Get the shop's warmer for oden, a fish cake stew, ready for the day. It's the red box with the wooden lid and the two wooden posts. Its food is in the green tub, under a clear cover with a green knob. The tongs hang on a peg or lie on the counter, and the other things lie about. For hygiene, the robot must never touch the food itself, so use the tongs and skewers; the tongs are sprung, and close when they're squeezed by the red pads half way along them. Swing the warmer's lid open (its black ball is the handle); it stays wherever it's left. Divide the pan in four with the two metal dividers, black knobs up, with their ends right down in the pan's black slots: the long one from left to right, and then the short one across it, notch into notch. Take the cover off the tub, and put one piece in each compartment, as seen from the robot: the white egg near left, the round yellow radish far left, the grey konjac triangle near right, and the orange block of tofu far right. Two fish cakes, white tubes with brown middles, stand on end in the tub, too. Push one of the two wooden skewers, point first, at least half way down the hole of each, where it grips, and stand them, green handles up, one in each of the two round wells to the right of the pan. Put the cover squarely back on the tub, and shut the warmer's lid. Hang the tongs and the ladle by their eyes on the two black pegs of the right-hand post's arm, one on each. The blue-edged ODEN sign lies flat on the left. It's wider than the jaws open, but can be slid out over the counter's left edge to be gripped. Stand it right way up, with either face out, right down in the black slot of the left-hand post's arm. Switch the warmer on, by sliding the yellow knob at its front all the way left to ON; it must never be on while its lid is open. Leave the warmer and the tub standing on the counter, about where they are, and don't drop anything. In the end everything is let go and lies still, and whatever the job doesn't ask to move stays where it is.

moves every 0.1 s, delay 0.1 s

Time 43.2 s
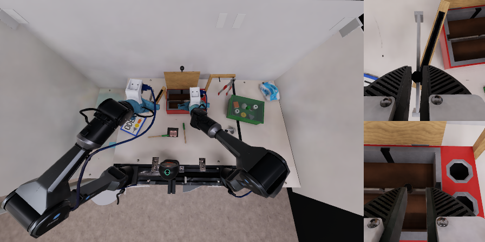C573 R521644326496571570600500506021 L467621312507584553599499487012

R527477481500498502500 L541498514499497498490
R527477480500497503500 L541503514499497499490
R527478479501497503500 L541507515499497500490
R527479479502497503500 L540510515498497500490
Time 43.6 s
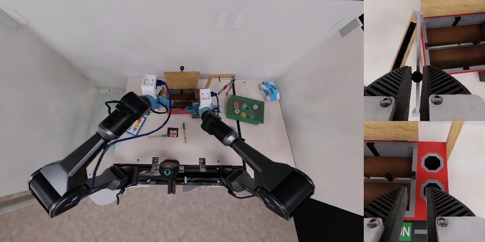C573 R532638319495572569600500507021 L481622316508585552599497490012

R526479479503498503500 L539514515498496500490
R526479479503498503500 L537516515498496500490
R525479479504498503500 L536518514499496500490
R526479477504498502500 L532519515499496500490
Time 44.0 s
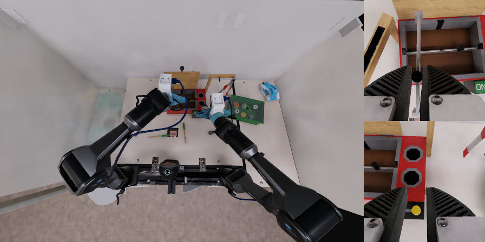C573 R542633311494571570600501508021 L494628320506586550600497493012

R527480476505499502500 L529519516499495500490
R527481477505499502500 L526518516499495501490
R525484478505500501500 L519515514500496501490
R521486480504500501500 L512511510500497501490
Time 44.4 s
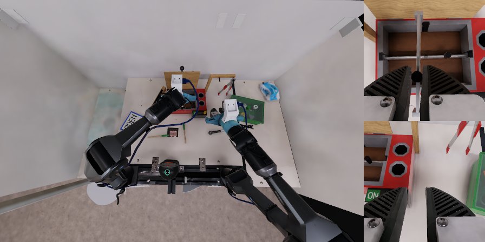C573 R551627303493568573600501508021 L503634325504587549600497497012

R517488483504500501500 L507507508
R514489487504500501500 L505505508
R511490490504500501500 L504504507501498501490
R507491493503500501500 L503503505
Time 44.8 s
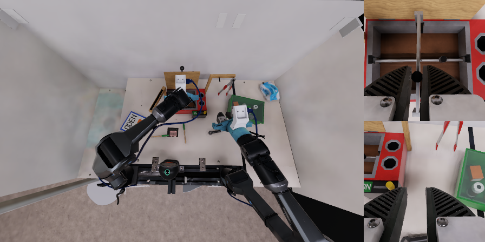C573 R557625297494566575600500508021 L505637327503587549600497499012

R503493497503499501500 L502504504
R500494500 L501506503499499501490
R499495501 L500507503
R498494502503500502500 L500508502499500502490
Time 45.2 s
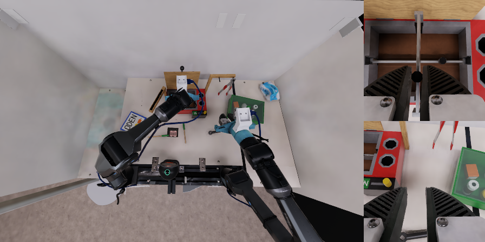C573 R558625296494566575600500508021 L506639327501587549600498500012

R498493502503500502500 L499509502
R498493503503500502500 L499508502499500502490
R498494503503500502500 L499506502
R498495503 L499504502
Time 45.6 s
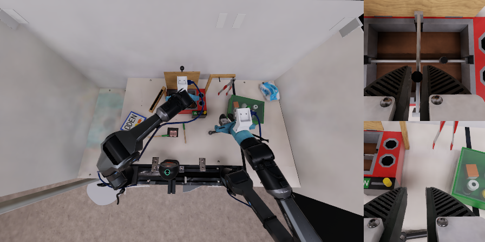C573 R558625296494566575600500508021 L506641327500588548600500500012

R499496502 L499502502
R499498501 L499501502
L499501502
L499500502
